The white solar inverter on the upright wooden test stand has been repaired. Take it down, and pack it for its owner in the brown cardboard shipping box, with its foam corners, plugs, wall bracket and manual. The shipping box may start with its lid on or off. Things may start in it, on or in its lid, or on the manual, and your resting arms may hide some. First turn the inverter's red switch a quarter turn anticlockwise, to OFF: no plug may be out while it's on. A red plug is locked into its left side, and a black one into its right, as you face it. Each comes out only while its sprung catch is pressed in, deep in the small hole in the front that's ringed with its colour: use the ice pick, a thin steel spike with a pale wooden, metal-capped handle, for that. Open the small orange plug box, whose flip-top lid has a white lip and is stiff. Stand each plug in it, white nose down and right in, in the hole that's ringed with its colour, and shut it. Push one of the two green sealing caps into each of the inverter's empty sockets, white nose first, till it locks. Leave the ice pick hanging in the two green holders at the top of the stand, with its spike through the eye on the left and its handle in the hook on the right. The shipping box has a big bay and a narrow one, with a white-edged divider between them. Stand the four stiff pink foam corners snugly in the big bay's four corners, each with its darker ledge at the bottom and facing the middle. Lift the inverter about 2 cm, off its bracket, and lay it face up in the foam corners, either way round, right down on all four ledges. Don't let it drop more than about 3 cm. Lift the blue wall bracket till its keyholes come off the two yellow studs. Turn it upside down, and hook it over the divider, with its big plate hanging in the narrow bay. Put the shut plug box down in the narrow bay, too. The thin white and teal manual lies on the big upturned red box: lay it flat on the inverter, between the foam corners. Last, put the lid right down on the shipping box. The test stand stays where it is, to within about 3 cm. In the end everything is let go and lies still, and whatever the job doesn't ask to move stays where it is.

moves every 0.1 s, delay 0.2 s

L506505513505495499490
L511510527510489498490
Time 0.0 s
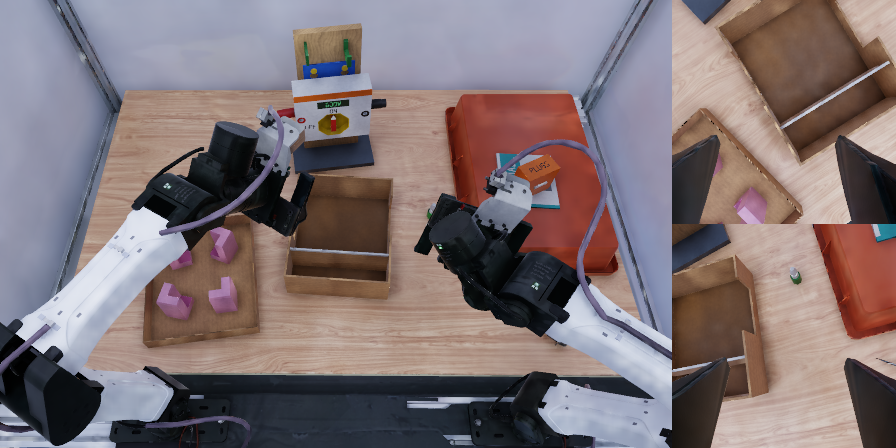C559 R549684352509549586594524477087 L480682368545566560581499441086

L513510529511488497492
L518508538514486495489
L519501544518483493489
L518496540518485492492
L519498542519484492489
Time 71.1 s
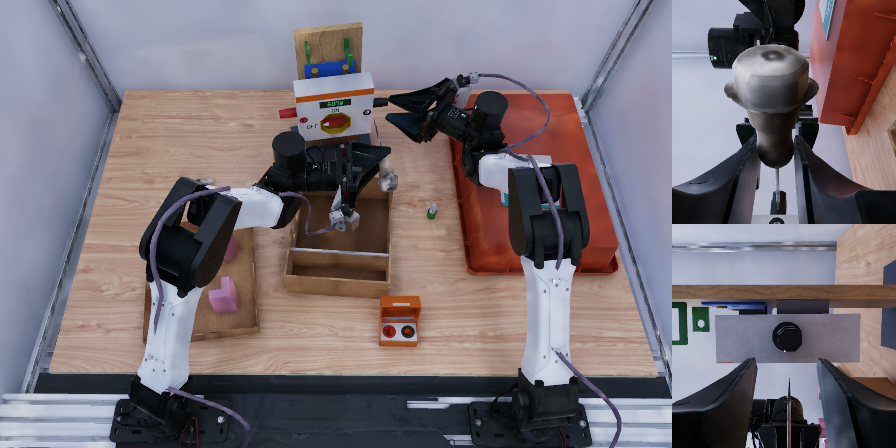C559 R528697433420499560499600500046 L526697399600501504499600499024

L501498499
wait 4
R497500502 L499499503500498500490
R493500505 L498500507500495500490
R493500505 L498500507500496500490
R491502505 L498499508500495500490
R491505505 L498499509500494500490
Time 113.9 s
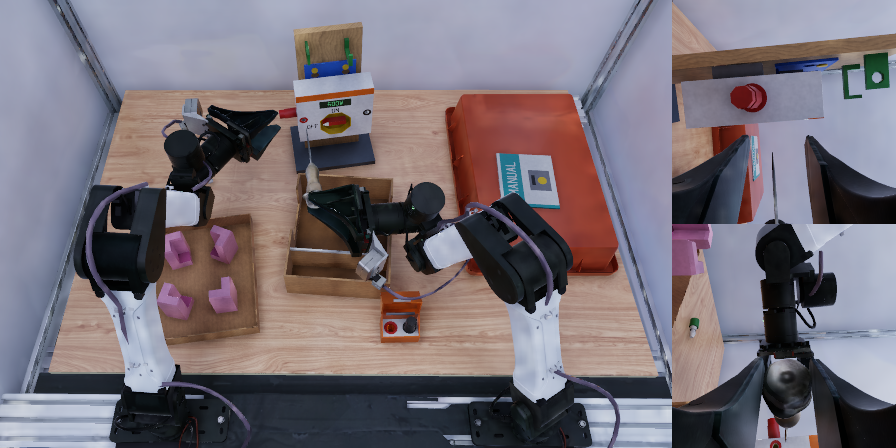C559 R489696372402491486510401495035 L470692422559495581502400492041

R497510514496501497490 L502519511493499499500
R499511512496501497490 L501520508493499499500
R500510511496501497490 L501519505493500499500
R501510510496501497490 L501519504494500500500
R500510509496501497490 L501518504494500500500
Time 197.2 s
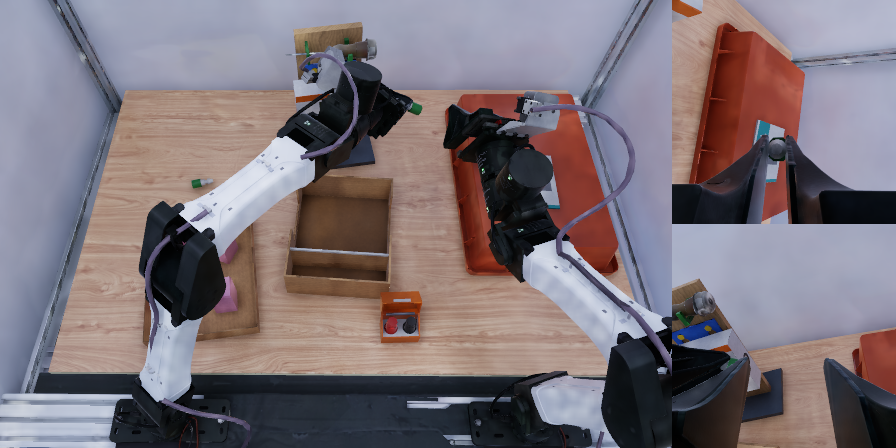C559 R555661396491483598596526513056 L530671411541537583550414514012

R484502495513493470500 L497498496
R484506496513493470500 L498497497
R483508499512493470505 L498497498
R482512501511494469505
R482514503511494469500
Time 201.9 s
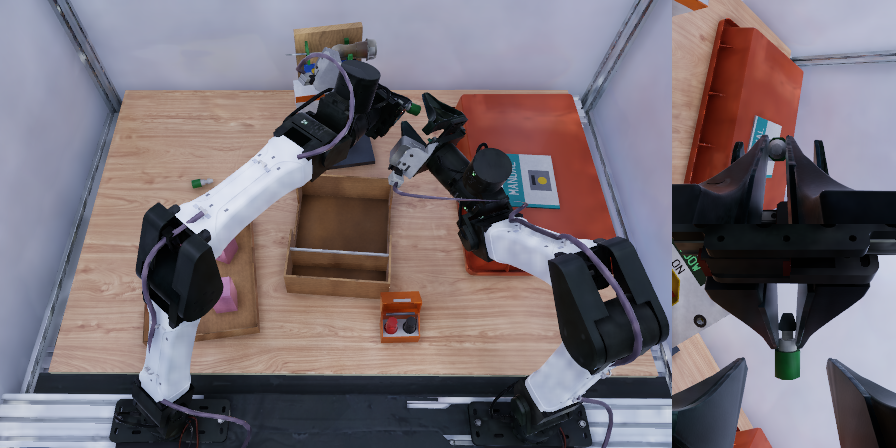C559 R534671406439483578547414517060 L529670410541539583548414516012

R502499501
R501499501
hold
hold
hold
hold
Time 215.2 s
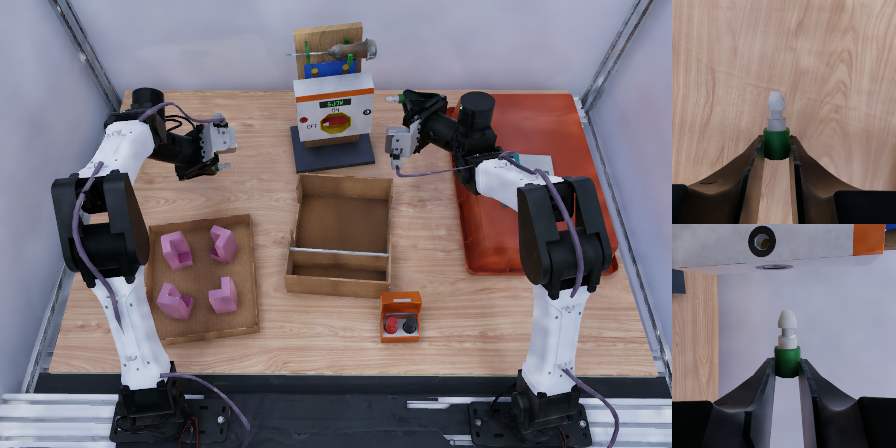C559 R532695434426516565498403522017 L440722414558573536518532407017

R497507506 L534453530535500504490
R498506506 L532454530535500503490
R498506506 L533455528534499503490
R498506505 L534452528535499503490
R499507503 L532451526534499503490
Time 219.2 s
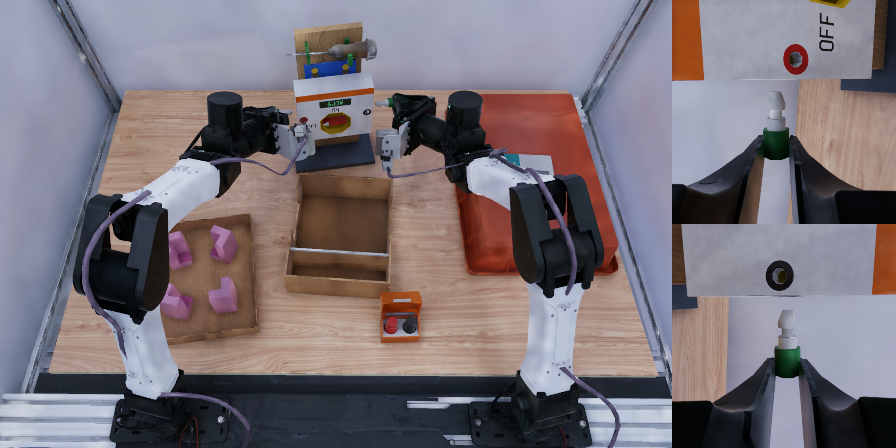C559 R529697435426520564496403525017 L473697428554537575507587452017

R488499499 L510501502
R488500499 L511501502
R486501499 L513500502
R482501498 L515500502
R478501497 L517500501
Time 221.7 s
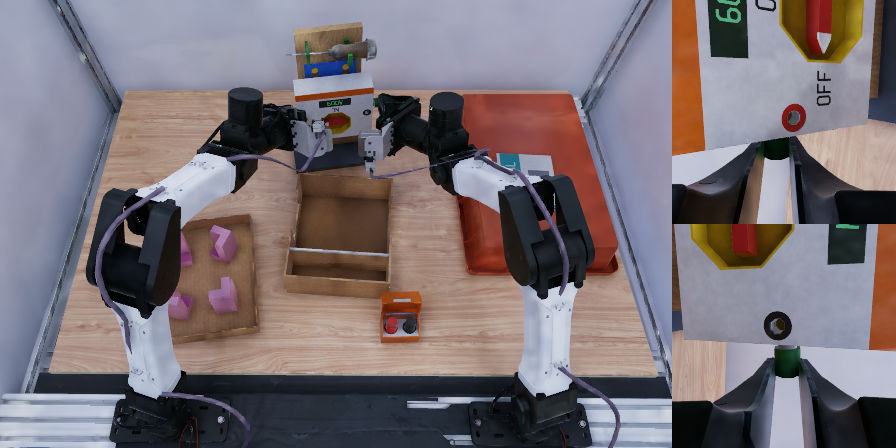C559 R522697434427520565496403525017 L480697429556538574507587450017

R504500502 L491501499500497501490
R504500502 L491501499499496501490
R504500501 L492501499499496501490
R504500501 L492502499498496501490
R504500502 L492502499498496501490
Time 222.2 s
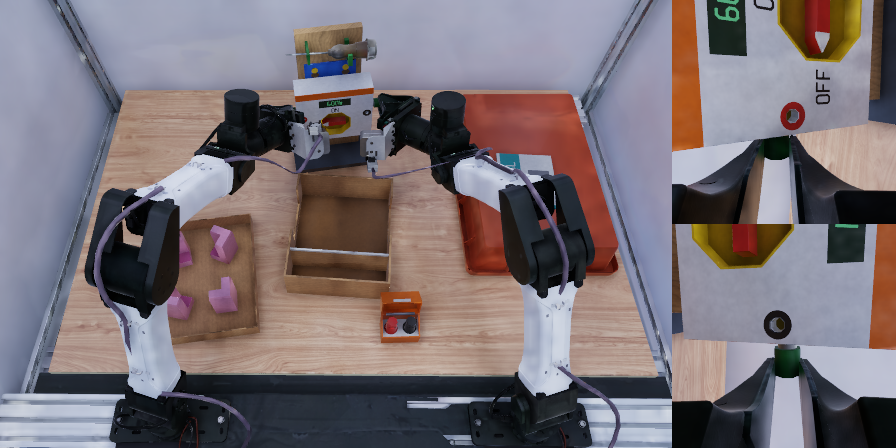C559 R522697434425519563496403525017 L480697429558536573506587452017

R504501502 L493502500498496501490
R504501502 L493502500498497501490
R503500501 L495502500
L495502500
L496502501
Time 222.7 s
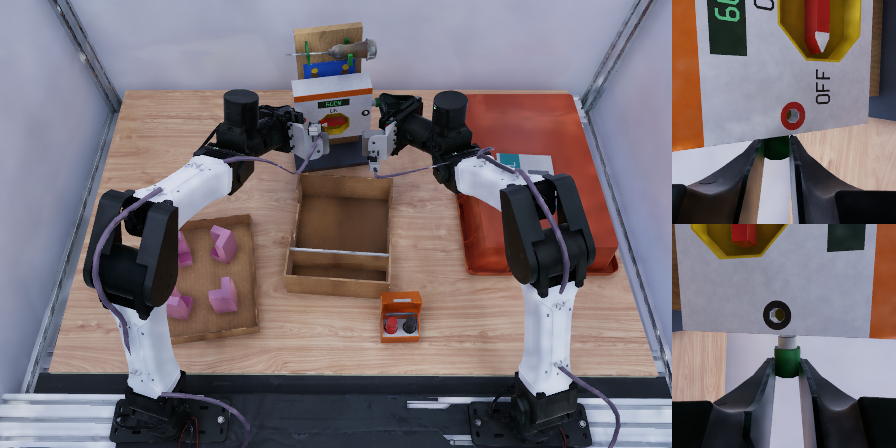C559 R523697435425519564496403525017 L480697429557537574506587452017

R498500499 L496502501
R498500499 L496502501
R498500499 L496502501
R498500499 L496502501
L496502501
L496502501
L496502501
L496502501
R496500499 L496502501
R491500497 L496502501
R487501496 L504502501
R483500495 L512501501500499500490
R480500493 L517501502
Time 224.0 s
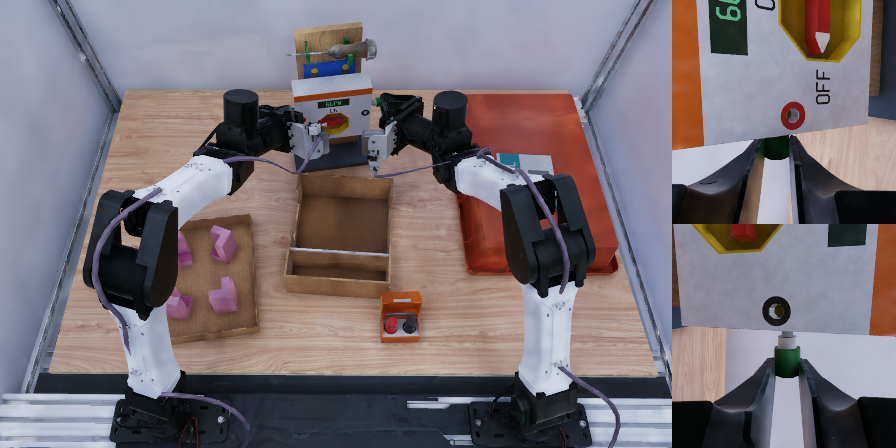C559 R523697435427520565496403525017 L479696429556537574506587452017

R478500493 L522501502500499500490
R482500494499497501490 L522501502
R485500494499497502490 L521501502
R487500495499496502490 L521501502500504499490
R488500495499496502490 L521501502501505498490
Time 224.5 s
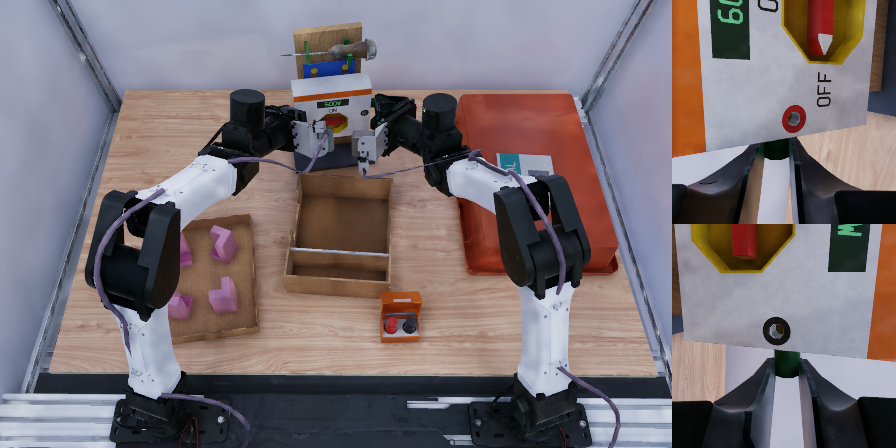C559 R520697435429520567495403524017 L479697429550539577508587451017

R493500496499496502490 L517501502501506498490
R497500497499496502490 L512501501501506498490
R501500498499496502490 L508501502501506498490
R504500499499496502490 L505501502501506498490
R505500499499496502490 L503501502501506498490
R504500499499496502490 L502501502501505498490
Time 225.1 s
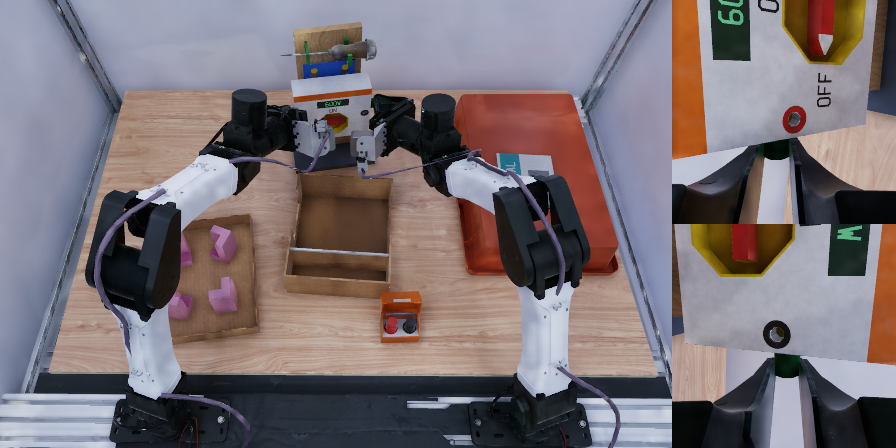C559 R519697434429520567496403524017 L479696429550539577508587451017

R506500500499497501490 L499501502502505499490
R509500501499497501490 L497501502502504499490
R512500501 L494501501502504499490
R511500502 L494501501502503500490
R511500502 L494502501502502500490
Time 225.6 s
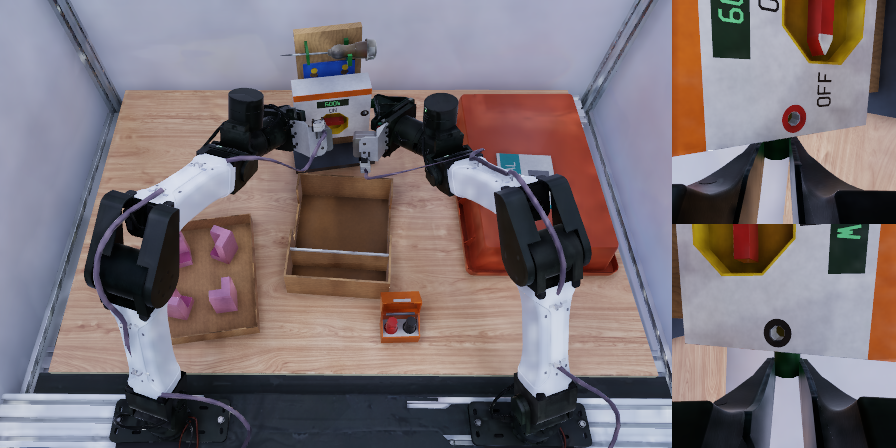C559 R520697434426520565496403525017 L479696429553539575508586450017

R510501502 L494502502
R509501502 L494501502
R509500502 L494501502
R510501502 L494501502
R509501502 L494501502
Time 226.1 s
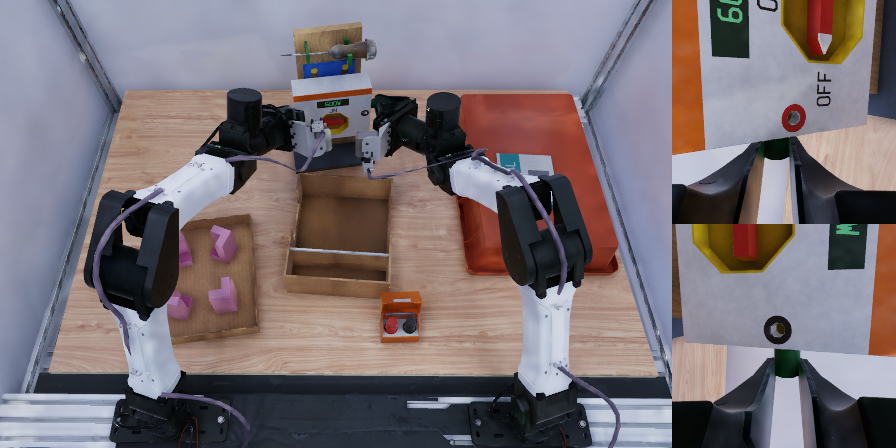C559 R520697434426519564496403525017 L479697429554538575508586450017

R507501502 L494501502
R503501501 L495501502
R498500499 L495502501
R494500497 L496502501
R493500497 L496502501
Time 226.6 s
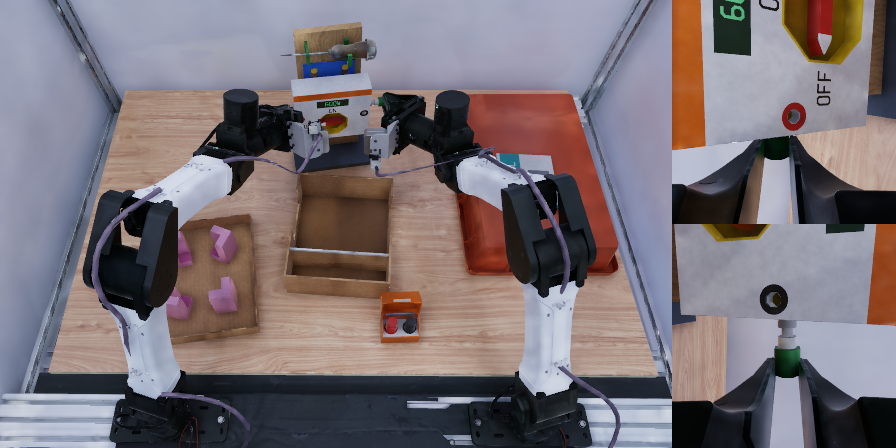C559 R524697435426519565497403525017 L479696429556537575507587452017

R494500497 L496502500
R496500498 L496502501
R497500499 L496502501
R498500499 L497502500
L497502500
L497502501
L497502500
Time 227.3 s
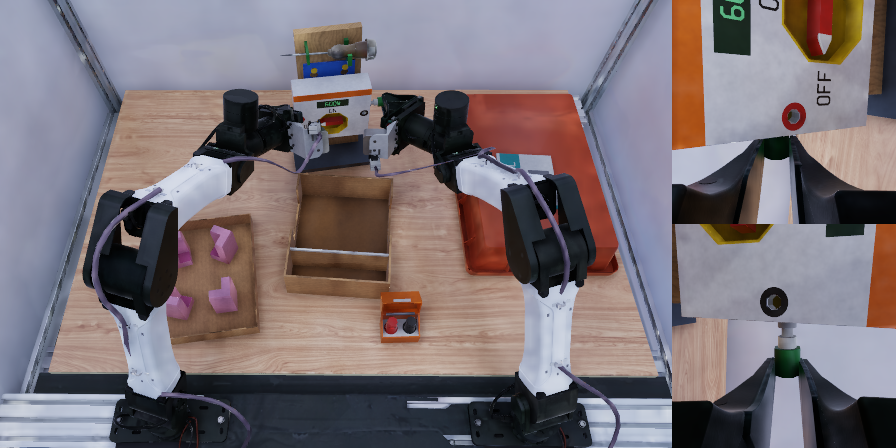C559 R523697435426519564496403525017 L479696429556537575507587452017

L497502501
R496500499 L497502500
R492500497 L497502500
R487500496 L503502501
R483500495 L510501501500500500490
R482499494 L515501501
R482499494 L520501501
R481498494 L524501502
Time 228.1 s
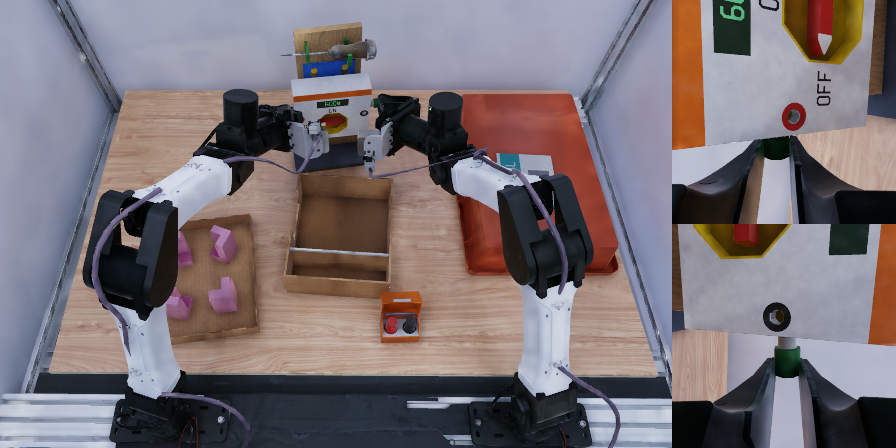C559 R521697435427520566496403525017 L479696429556537575507587452017

R483499494 L524501502
R485499495499497501490 L523501501
R489499496499497502490 L524501501
R489499496499497502490 L524502501499503499490
R489499496499497502490 L524501501499503499490
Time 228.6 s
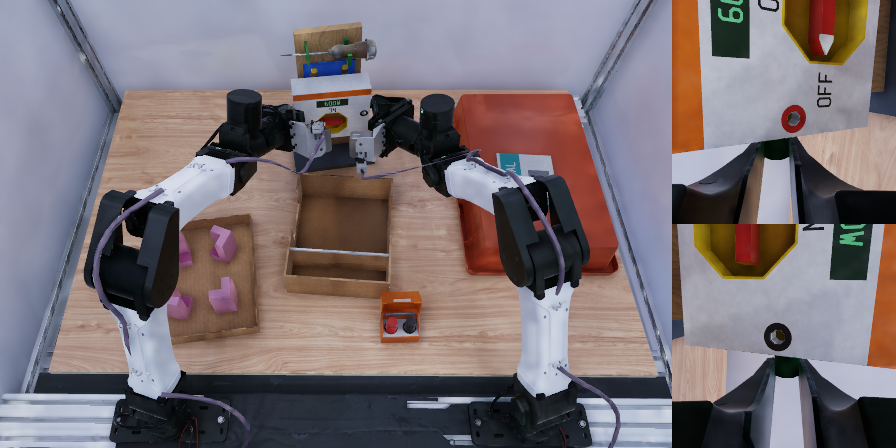C559 R519697434428520567495403524017 L479696429553537576507588452017

R489499496499497502490 L524502501499503499490
R490499496499497502490 L523502501500503498490
R490499496499497501490 L523502501501504498490
R490499496500497501490 L523502501501505498490
R490499496500497500490 L523502501501505498490
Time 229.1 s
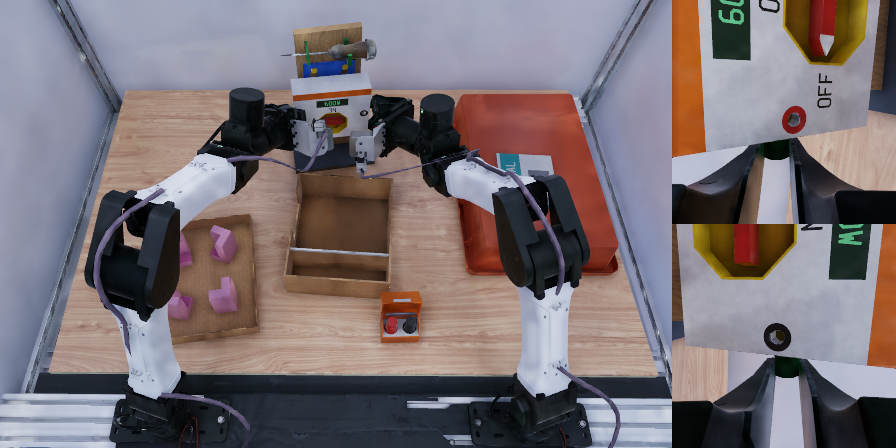C559 R519697434428520567496403525017 L479696429551539577507587451017

R491499496501497500490 L523502501501505498490
R491499496501497500490 L521501501501505498490
R491499496501496500490 L520501501501505498490
R492499496501496500490 L520501501501505498490
R492499496501496500490 L521501501501505498490
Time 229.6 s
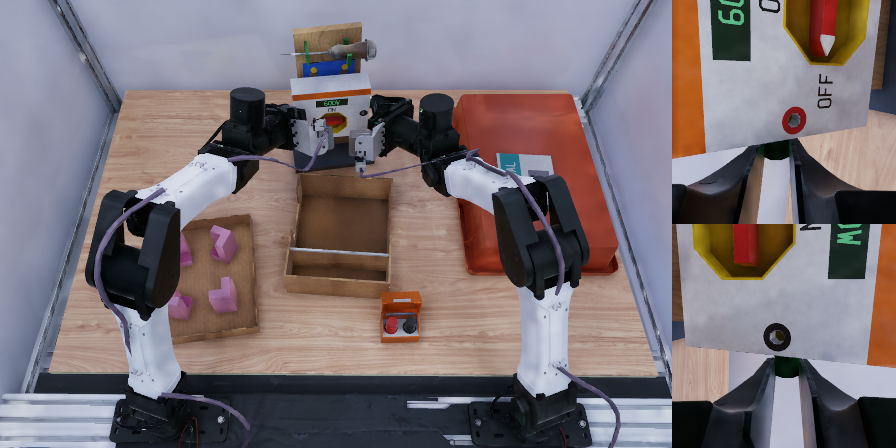C559 R519697434428520567496403526017 L479696429550539577508587451017

R492499496501497500490 L521501501501505498490
R493499496501497500490 L521501501501506498490
R493499497500497501490 L521501500501506498490
R493499497500497501490 L522501500501506498490
R494499497501497501490 L522501499501506497490
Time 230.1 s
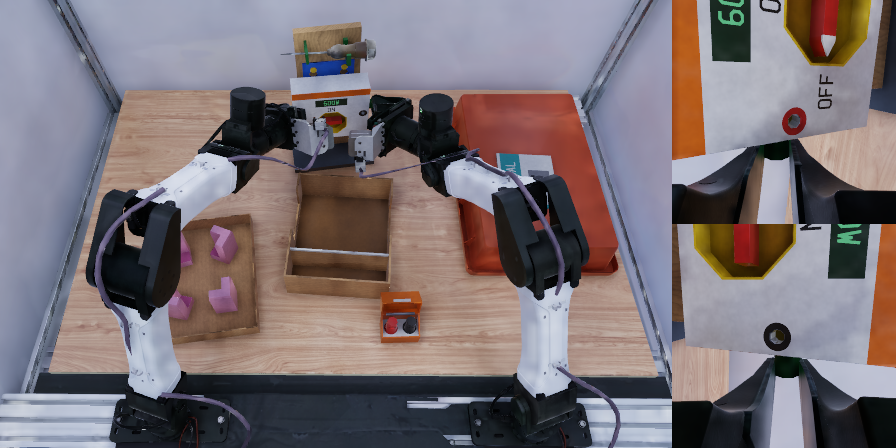C559 R518697434428520567496403526017 L479696430549539578508587451017

R494499497501497500490 L522501499501506497490
R494499497501497500490 L521501499502506497490
R494499497501497501490 L521501499502506498490
R494499497 L521500499502506498490
R494499497 L521500499502507497490
R494499497500497501490 L521500499501507497490
R494499497501497500490 L521501499501507497490
R494499497501497500490 L522500499501507497490
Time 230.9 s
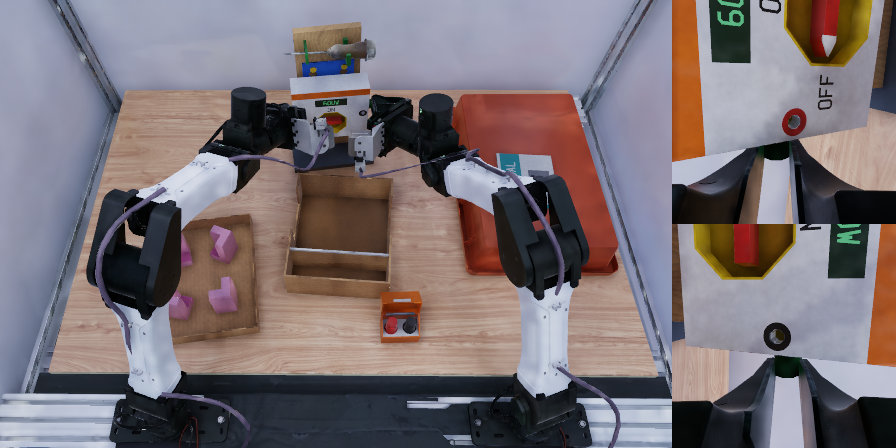C559 R518697434428520567496403526017 L478696430548539578508587451017

R500500500500500500490 L500500500500500500490
hold
hold
L504500499
L504500499
L504500499
L503500499
L503500499
L503500499
L503500499
L503500499
L503500499
L502500499
L502500500
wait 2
R503500500 L503500499
R505500501 L504500499
R507500501 L503500499
R510500501 L503500499
R511500501 L503500499
R511500501 L503500499
R511500501 L503500499
R511501501 L503500499
R511501501 L503500499
R511501501 L502500499
R510501501 L502500499
R509501501
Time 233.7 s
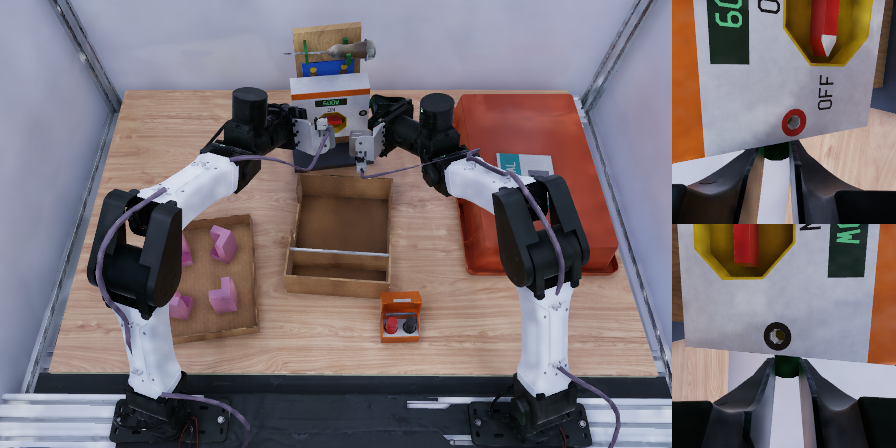C559 R518697434427520566496403525017 L479697430548540578508587451017

R508502501
R508502501
R508502501
R508502501
R507502501499503499490
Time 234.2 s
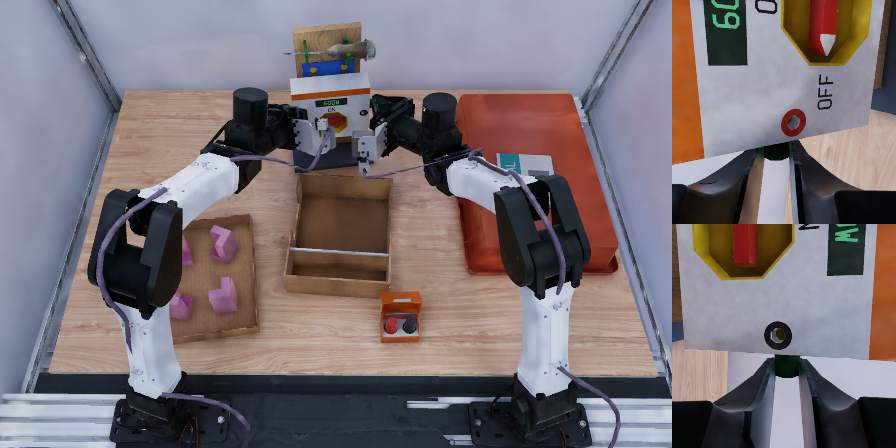C559 R519697434426519565496403525017 L479697430548540578508587451017

R507502501499503499490
R507503501498503499490
R507503501498503499490
R507503501498503499490
R507503501498503499490
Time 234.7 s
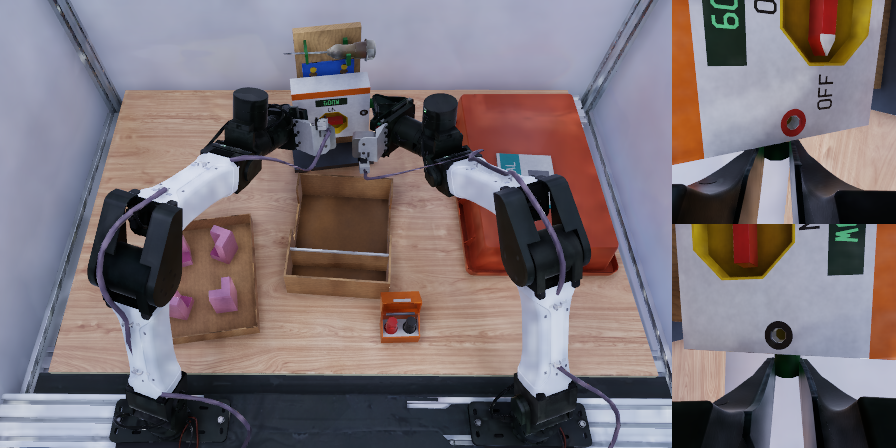C559 R519696434426519565496403524017 L479697430548540578508587451017

R506503501498503499490
R505503501498502499490
R506503501498502499490
R506503501498503499490
R504503501498502499490
R503503501
R504503501
R503503501
R503503501
R503503501
R503503501
R502503501
R502503501
R502503501
R502503501498502499516 L501499500500501500515
R500503500498501499515 L502499499500501500515
R510501496499501499514 L495496492500501500514
R521496495501503500500 L488493484
R532493491502504500500 L478489475499501500500
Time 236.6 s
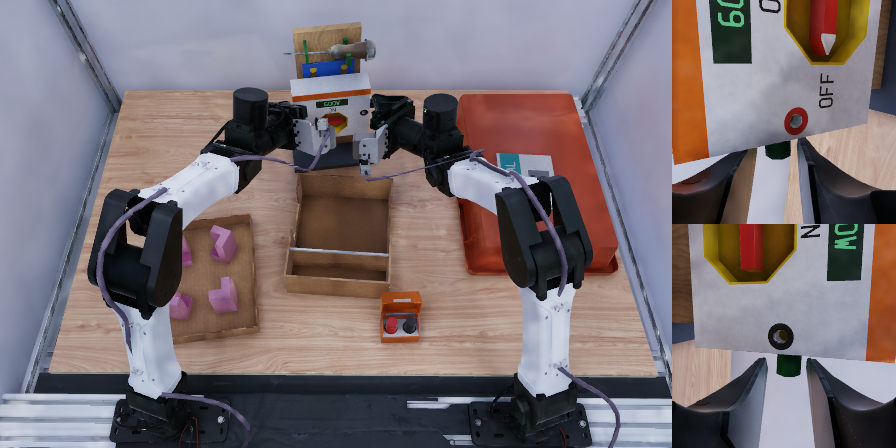C559 R518697432425521562495404527031 L479697430548540578508587451031

R539488492504505500500 L471482468498501499500
R541486493505505500500 L466483466496500499500
R529487499506504500500 L466488466492500498500
R516491505506504500500 L469492466488500498500
R507494509505504500500 L471498465485501497500
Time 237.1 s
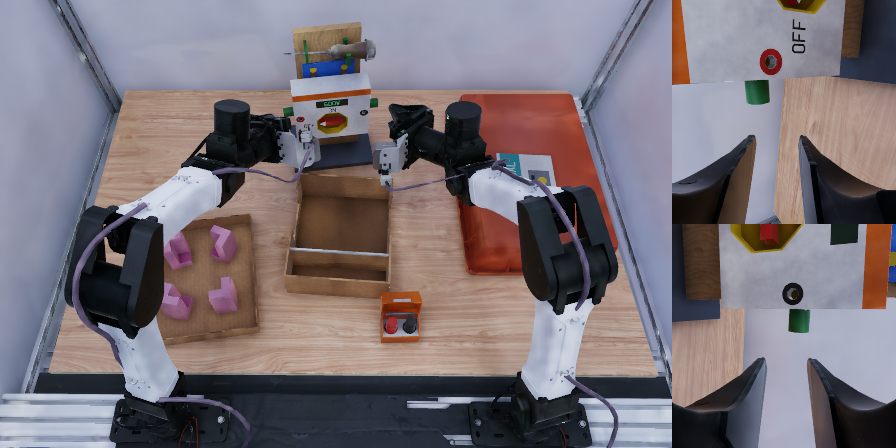C559 R529696424424523562495405529031 L469697420546544577509584447032

R505497510505504500500 L470505462481500496505
R506498511504505500500 L470510459479500496505
R506498511505505500500 L471511458479500496500
R506498511504505500500 L472511457479500495500
R505501510503504499500 L472511456478500495500
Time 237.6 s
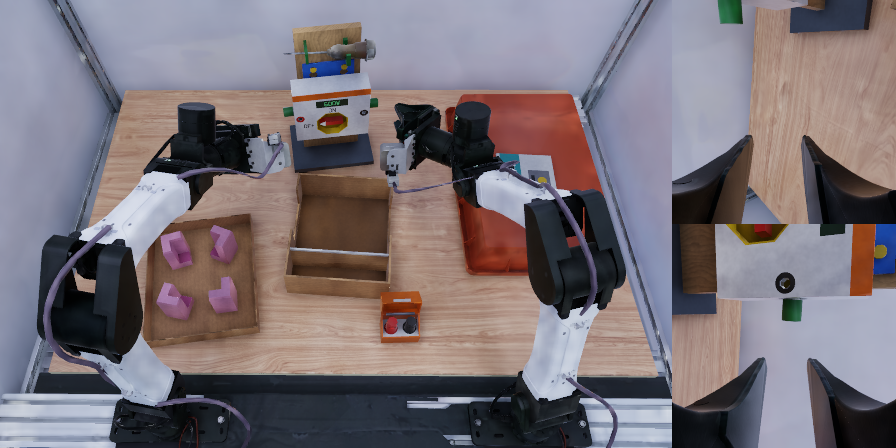C559 R529694424424521561496404527031 L456698409544557570513573433036

R505505508501503499500 L473510456479500495500
R503507506 L473510455478500495500
R502507504 L474506455480501495500
R501504503 L475503457481502494500
R501499502 L475499458482502494506
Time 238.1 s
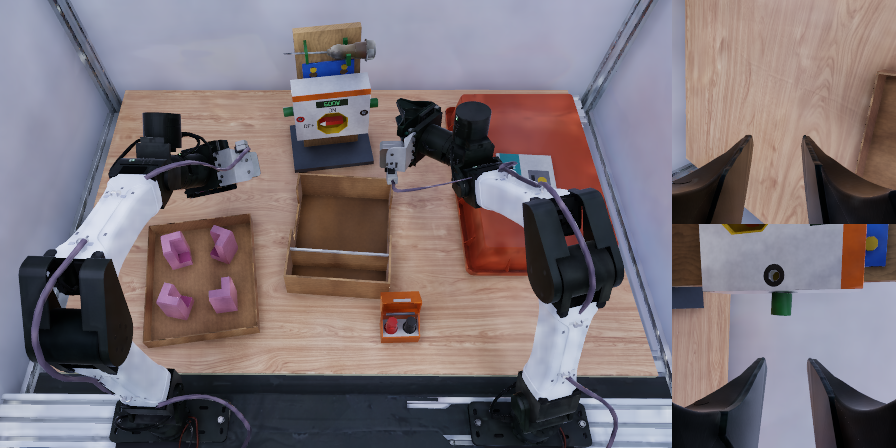C559 R530694426426519564496403525031 L442705395542572556520552417036

R500497501 L476495460483502494506
R500496501 L477494461483502494505
R500496501 L477496460483502494500
R500496501 L478500459482502494500
R500497501 L478504458480502493500
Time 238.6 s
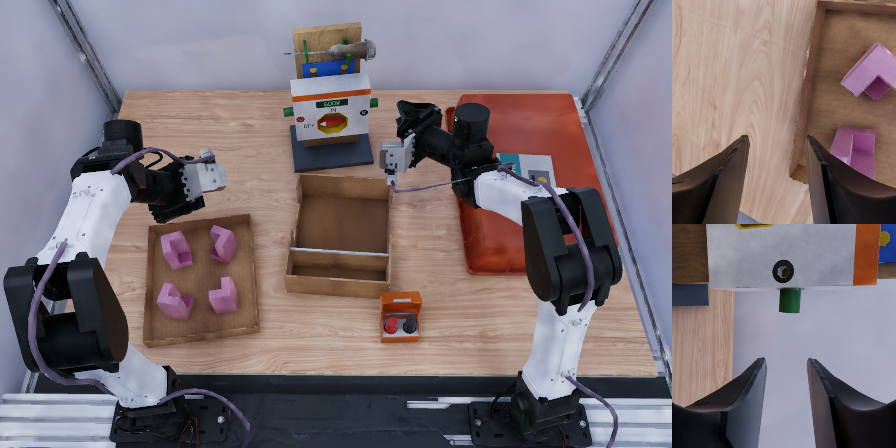C559 R531695426426520565496403525031 L429708383542581541526533409042

L480506459480502493500
L482504462481502492500
L487501466484502492500
L491498471487503493500
L496496477490503494500
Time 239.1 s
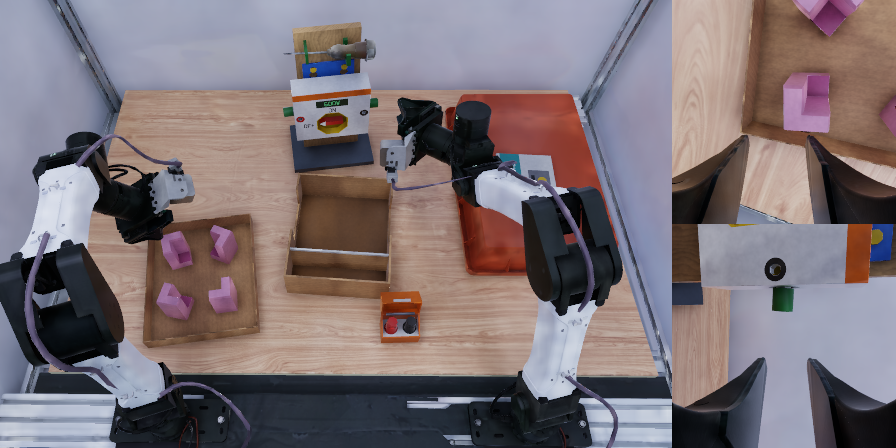C559 R531694427426519565496403524031 L417712371543587525531512406042

R500502499 L502499484493503494500
R499502499 L505501490495503495500
L507503493496502496500
L508505493497502496500
L509506493497501496500
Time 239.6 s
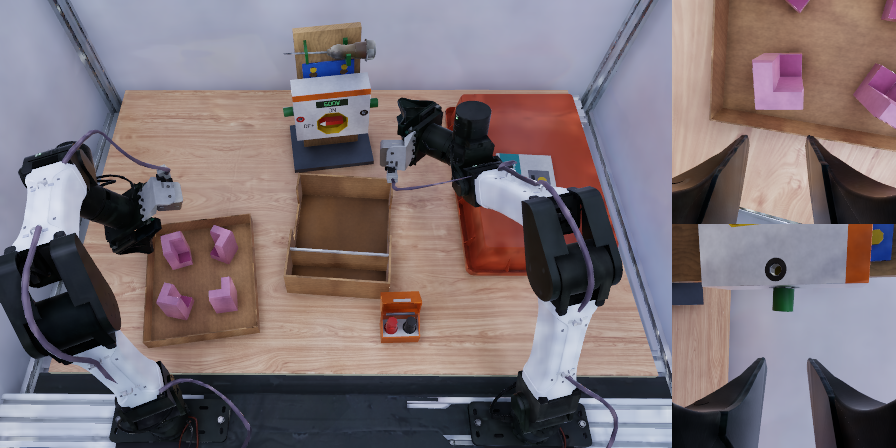C559 R531694427426519565496403524031 L416714367545587518530504405042

L509509493496501496500
L508508494497501496500
L508506495497501496500
L508504495497501496500
L508502495497501496500
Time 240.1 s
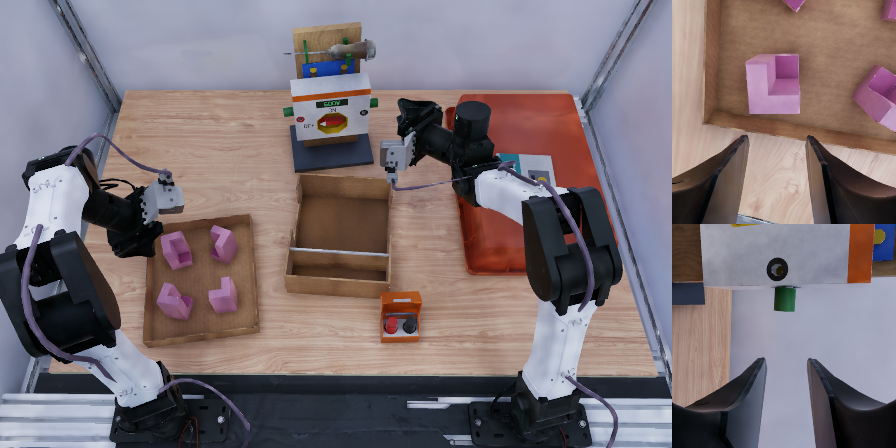C559 R531694427426519565496403525031 L416716366545587517530503405042

L508501495497501496500
L508501494497501496500
L508501494497501496500
L508500494497501496500
L508500495497501496500
L507499495498501497500
